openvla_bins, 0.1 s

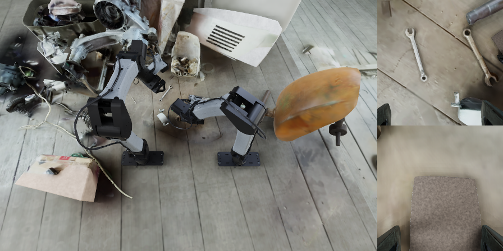R 29 -52 978, 9 -9 99, 99 15 -8, 69. L -148 -197 863, 30 14 94, 70 63 -32, 80. Camera 879, 0 -42 -91

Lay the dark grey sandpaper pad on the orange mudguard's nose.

128 128 128 129 128 128 157 128 128 128 128 128 128 209
